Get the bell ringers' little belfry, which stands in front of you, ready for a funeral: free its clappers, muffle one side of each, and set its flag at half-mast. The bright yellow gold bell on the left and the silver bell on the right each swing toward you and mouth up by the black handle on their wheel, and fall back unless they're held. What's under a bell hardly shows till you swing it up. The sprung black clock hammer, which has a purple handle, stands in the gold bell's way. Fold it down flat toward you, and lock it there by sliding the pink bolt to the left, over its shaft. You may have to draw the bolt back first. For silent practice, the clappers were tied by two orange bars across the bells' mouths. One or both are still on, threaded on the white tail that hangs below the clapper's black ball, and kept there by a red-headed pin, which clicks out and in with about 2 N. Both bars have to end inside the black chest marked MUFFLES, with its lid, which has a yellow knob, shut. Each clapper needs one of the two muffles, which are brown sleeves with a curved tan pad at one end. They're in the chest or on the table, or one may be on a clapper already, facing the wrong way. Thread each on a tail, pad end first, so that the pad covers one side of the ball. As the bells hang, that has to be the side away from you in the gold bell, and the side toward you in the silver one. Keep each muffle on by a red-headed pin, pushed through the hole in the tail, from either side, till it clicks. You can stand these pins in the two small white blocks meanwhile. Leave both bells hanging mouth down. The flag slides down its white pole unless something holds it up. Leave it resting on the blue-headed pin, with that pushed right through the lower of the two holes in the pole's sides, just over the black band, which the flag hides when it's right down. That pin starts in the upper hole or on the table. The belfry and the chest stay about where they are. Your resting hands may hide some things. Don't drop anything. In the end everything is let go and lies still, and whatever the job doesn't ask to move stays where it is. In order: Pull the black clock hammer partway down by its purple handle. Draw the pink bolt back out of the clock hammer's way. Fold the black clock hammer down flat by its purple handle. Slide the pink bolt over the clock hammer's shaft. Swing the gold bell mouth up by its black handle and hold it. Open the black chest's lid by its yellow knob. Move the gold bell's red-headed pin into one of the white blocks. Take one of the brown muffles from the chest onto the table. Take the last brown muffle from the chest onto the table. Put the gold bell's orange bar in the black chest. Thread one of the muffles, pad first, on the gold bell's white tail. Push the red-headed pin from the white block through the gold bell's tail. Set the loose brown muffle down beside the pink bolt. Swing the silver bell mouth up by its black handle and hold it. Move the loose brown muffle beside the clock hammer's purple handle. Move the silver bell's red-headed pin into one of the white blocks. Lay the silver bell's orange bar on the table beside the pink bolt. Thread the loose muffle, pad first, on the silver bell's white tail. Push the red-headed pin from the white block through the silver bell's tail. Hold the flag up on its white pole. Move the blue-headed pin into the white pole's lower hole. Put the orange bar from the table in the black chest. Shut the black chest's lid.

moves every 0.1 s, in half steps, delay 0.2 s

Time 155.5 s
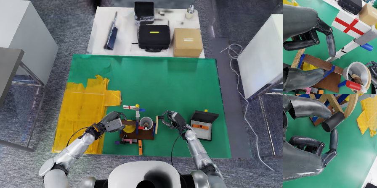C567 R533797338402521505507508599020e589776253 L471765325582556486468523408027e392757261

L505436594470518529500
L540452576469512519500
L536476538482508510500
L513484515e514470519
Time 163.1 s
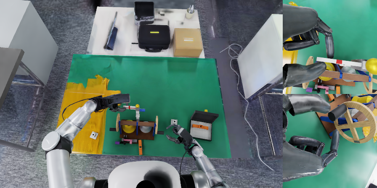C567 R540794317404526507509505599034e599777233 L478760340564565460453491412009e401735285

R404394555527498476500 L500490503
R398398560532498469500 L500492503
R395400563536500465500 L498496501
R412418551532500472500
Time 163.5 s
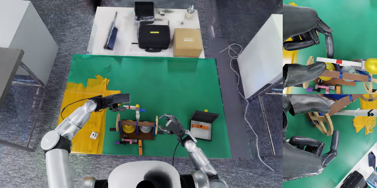C567 R522774329412544515509484598034e592777245 L478759340564566459453491412009e400734285

R431436537527502479500
R463468519514502488500 Le498488504
R483486502 Le498488504
R495500497
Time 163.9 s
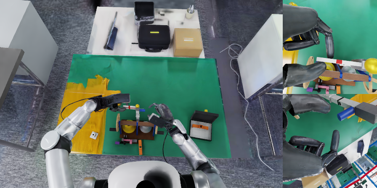C567 R509761338420554526507465594034e584775258 L478759340564566459453491412009e400733285

R495500497
R495500497
R493500495
R495502494
R495500494
R496500495
R495500497
R495502497
R496500495
R495500494
R495500494
R495500497
R495500497
R484510500
R473520503
R464522502
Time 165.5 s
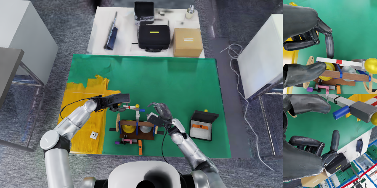C567 R509762338420554526507466594034e583774259 L478759340563566459453491412009e400732285

R463520503
R467516505
R471512504
R482506500
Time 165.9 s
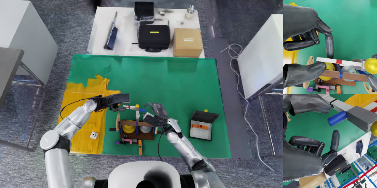C567 R503767340420554526507466594034e578774260 L478759340563566459453491412009e400732285

R489500496
R493498495501496502468
R495498494501496502468
R496500495500498500492
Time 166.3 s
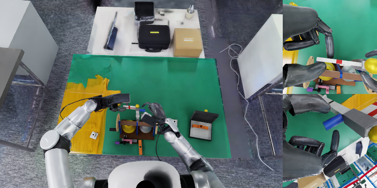C567 R501768340420554526507466594012e577774261 L478759340563566459453491412009e400732285

R496500495500498500492
R496500495500498500492
R496498495
R496498495
R496500495
R496500495
R496498495
R496498498
R495500497
R496498495
R496498495
R496498495
R496498495
R496498495
R497498497
R496498498500500500514
R496500498500500500513
R496500498500500500510
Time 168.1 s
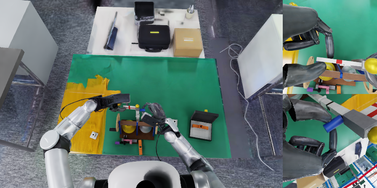C567 R501768340420554525506466594012e577774261 L478759340563566459453491412009e400732285

hold
hold
hold
R499498498
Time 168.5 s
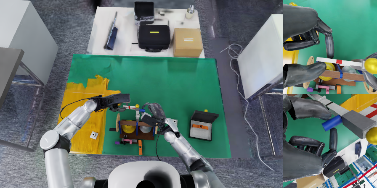C567 R501768340420554525506466594017e577774261 L478759340563566459453491412009e400732285

R500494497
R500496497
hold
R500502500500500500481
R500502500500500500481
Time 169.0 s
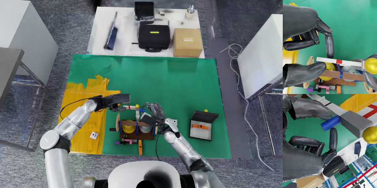C567 R501767340420554525506466594015e577774261 L478759340563566459453491412009e400732285

R500502500500500500491
R500502500500500500491
R500502500500500500491
hold
hold
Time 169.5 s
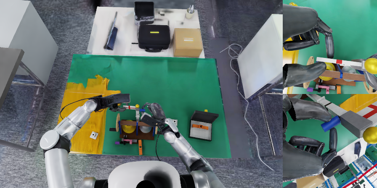C567 R501767340420554525507465594013e577774260 L478759340563566459453491412009e400732285

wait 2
R510502499
R520500498
R531502499
R536500498
R541504498
R546510497
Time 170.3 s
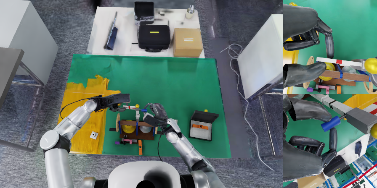C567 R505767339420554525506466594013e580775259 L478759340563566459453491412009e400732285

R533550498500506494491
R518588500498512489491
R492566497496506493491
R475522498
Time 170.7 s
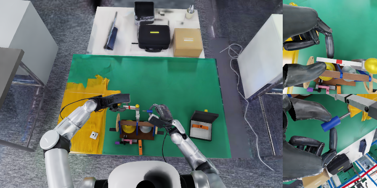C567 R512778339424558529509466594013e583776256 L478759340563566459453491412009e400732285

R480498502
R493496501
R498494501
R498496501
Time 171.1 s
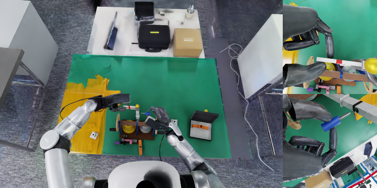C567 R509780339424558528509466594013e581776256 L478759340563566459453491412009e400732285

R498496501
R500496500
R500494500
R500494503
R500496503
R500496500
R500496500
R500496500
R500496500
R500496500
R493496501
R487494501498498501491
R486496502
R487496503
R487498501
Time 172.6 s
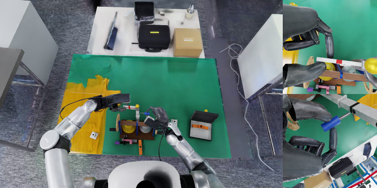C567 R507780339423558527508467594013e580776256 L478759340563566459453491412009e400732285

R487496501
R492498499
R496500501
hold
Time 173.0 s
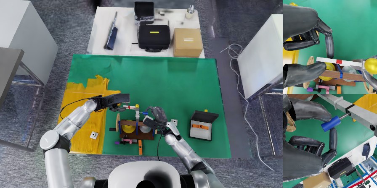C567 R505779339423558527509467594013e579776257 L477759340563566459453491412009e400732285

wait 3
R497500500
R493500501
R490500501
R487500501
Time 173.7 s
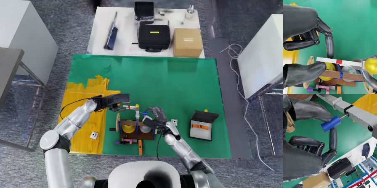C567 R504779339423558527508467594013e577776257 L477759340563566459453491412009e400732285

R487500501
R486500502
R487500501
R487500501
